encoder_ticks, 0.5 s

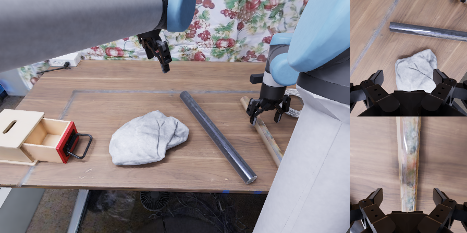R joints -197 -67 104 -116 -96 -27, 536 -303 60, -22 -4 -98, 17 -98 0, 85. L joints -207 -82 95 -113 -95 27, 572 78 277, 12 -16 -98, -82 -57 -1, 85. Camera 18 19 621, 69 1 -72, 1 -100 0
-197,1287,3235,728,960,1743,85,-311,1119,3124,757,963,2359,85

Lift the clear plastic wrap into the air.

-195,1274,3217,754,961,1745,85,-311,1119,3124,757,963,2359,85
